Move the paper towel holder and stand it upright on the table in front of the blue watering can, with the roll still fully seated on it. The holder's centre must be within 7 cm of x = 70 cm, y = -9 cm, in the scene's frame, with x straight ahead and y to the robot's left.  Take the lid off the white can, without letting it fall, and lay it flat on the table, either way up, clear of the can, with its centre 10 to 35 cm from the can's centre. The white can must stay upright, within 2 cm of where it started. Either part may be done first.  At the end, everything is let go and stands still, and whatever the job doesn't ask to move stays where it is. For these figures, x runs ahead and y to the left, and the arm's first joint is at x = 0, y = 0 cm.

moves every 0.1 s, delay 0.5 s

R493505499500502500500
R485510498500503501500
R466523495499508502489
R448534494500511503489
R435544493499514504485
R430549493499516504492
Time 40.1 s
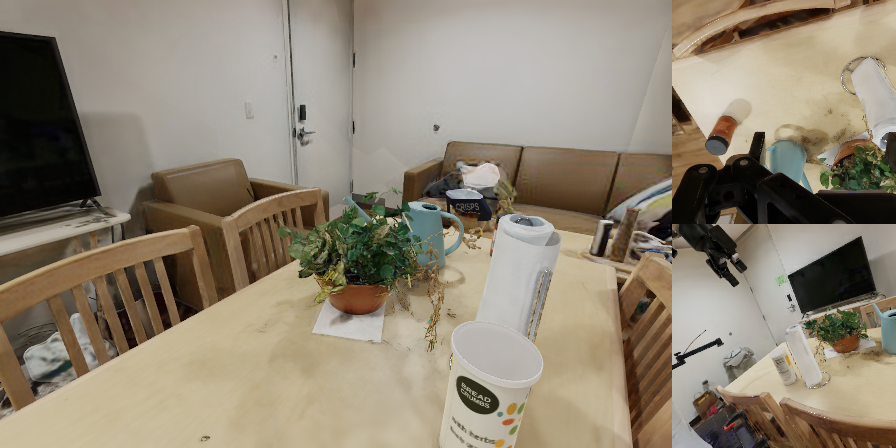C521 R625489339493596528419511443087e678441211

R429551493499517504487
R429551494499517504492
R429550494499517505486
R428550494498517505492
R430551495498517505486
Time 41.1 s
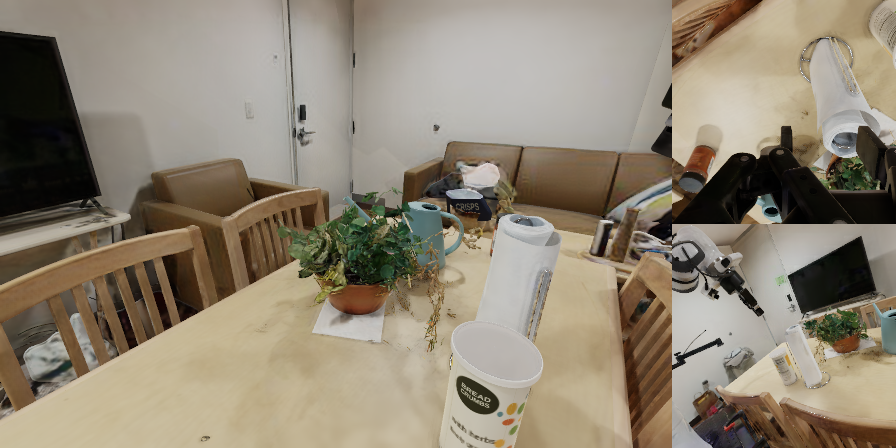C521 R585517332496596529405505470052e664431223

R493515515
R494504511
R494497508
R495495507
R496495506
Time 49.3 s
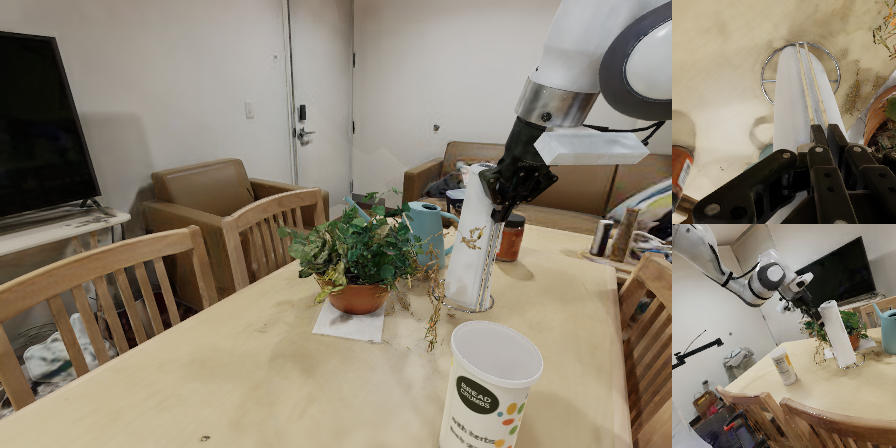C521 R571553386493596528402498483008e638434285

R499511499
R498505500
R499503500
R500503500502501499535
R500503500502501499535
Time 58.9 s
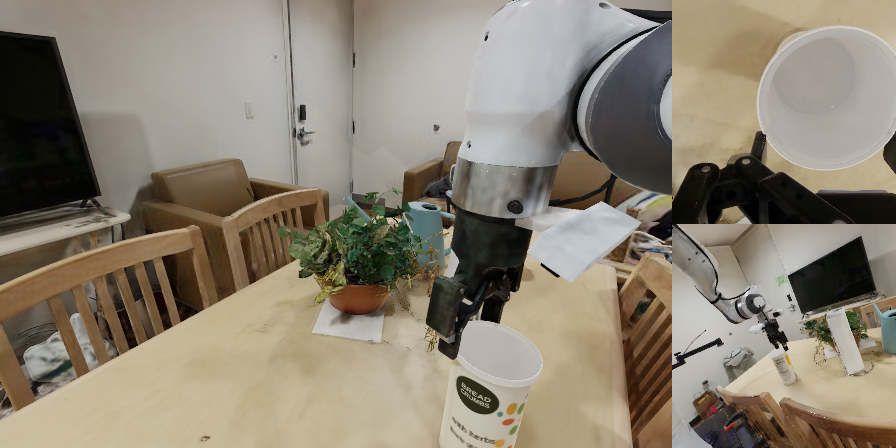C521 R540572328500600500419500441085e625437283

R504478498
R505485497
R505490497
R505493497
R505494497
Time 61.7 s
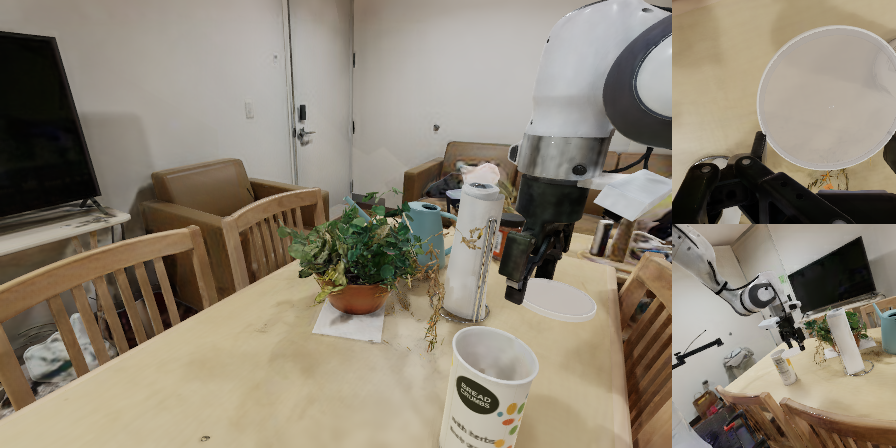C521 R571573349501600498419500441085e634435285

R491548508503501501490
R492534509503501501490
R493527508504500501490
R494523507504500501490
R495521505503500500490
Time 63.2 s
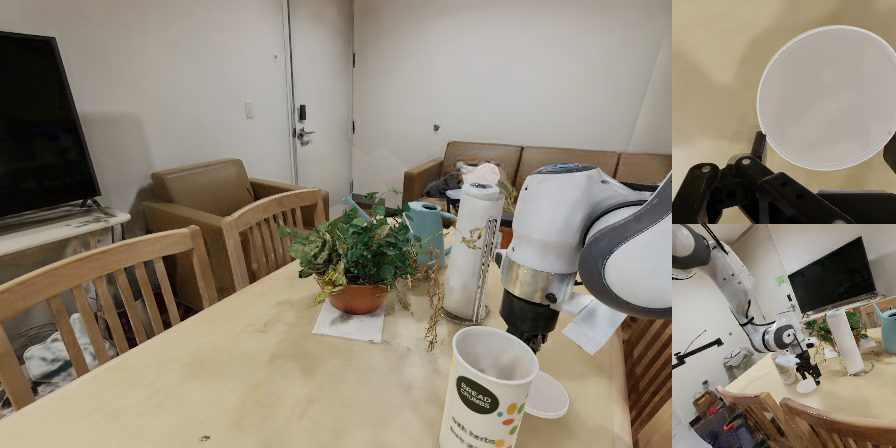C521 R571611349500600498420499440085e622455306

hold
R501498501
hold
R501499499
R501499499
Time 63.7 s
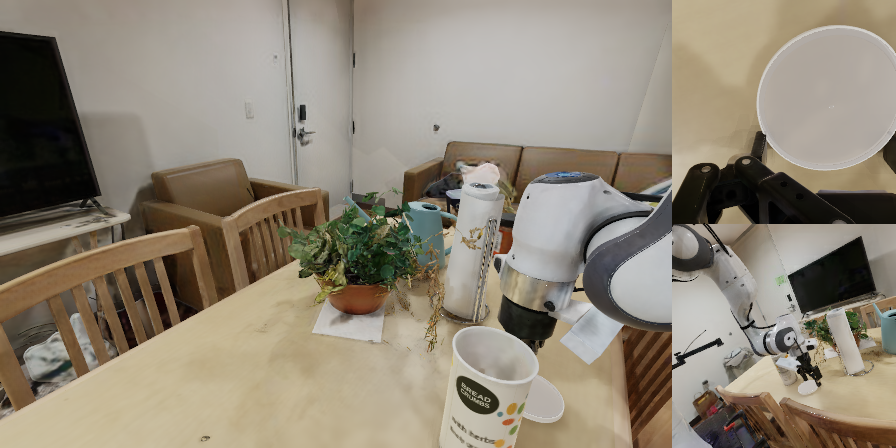C521 R570614350500600500420499441085e621456307

R501499499
R501499499
R501499499
R501499499
R501499499500500499514
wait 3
R501493500
R500487500
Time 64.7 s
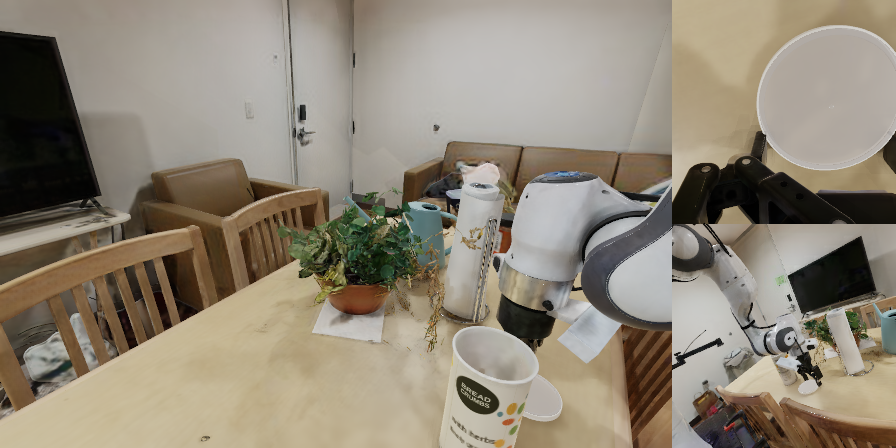C521 R570614350500600500420500441085e621456307

R501476499
R503467497
R506453490
R510442484
R514438480
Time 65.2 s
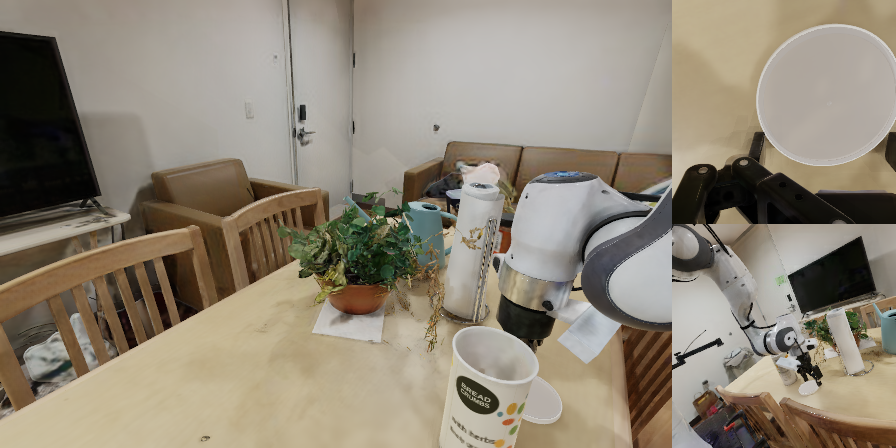C521 R570613350500600500420500440087e621455306

R516438479
R516450480
R514463483
R511478486
R508489488
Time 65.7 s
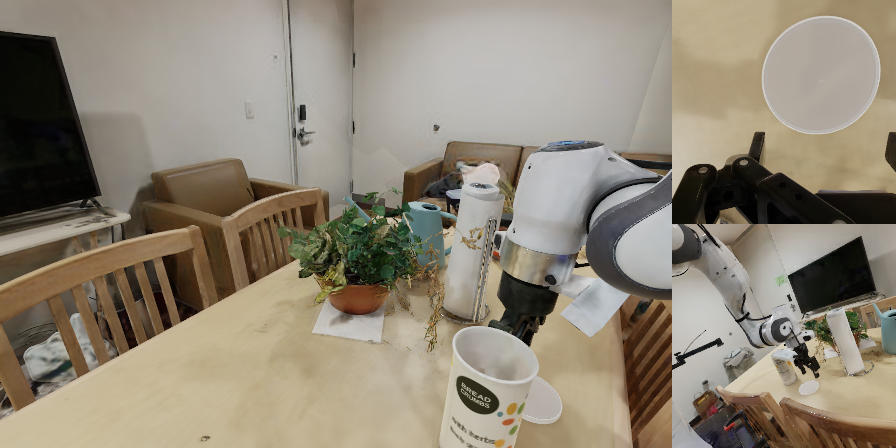C521 R570600351500600502419501441087e625448300

R505496491497499501500
R504498492497499501500
R503498493497499501500
R502497494498499501500
R502497495
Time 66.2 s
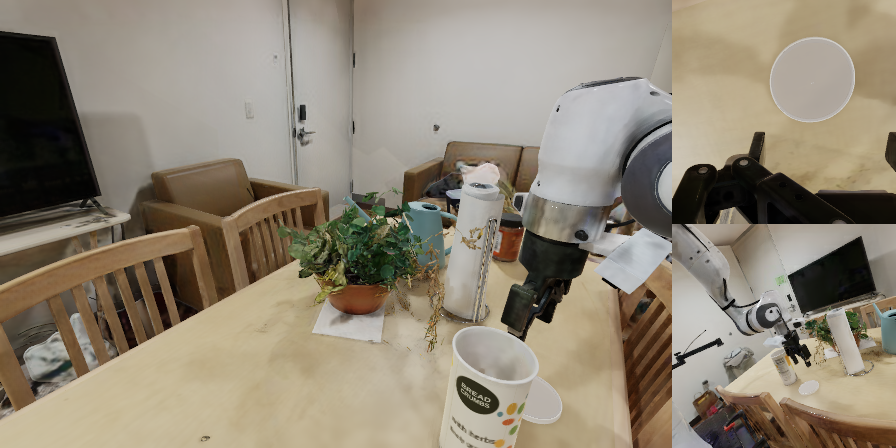C521 R573586348501600502419502442087e631438290

R501497497
R501497498
hold
hold
hold
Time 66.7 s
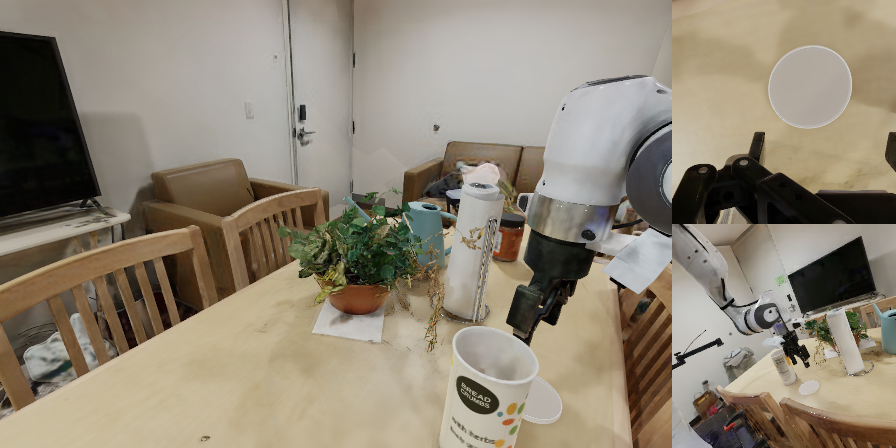C521 R573587346500600501419500441087e632438289

hold
hold
hold
hold
hold
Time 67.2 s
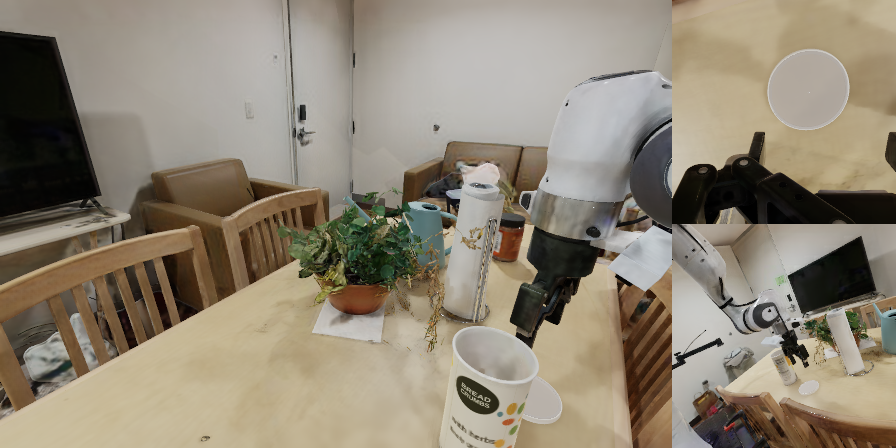C521 R574586345500600500419500441087e632437289

hold
hold
hold
hold
hold
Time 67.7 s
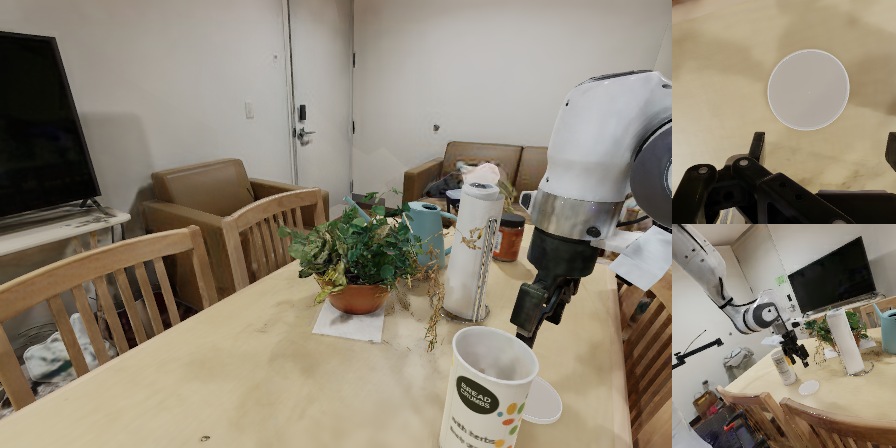C521 R574586345500600500419500441087e632437289

hold
hold
hold
hold
hold
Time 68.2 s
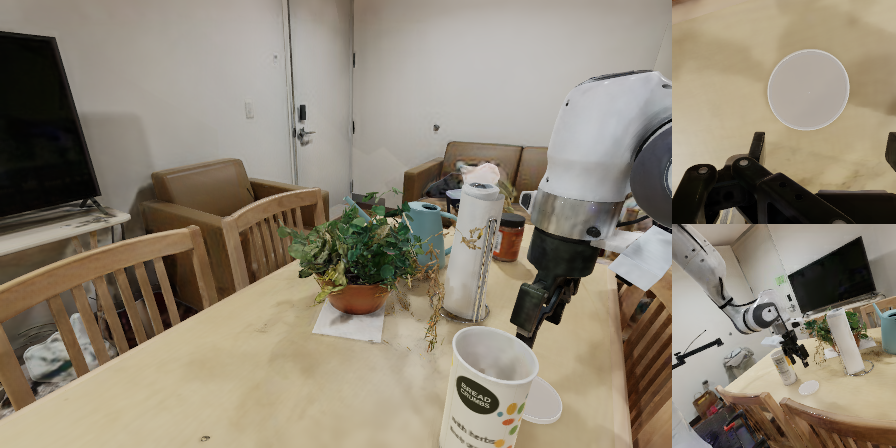C521 R574586345500600500419500441087e632437289

done
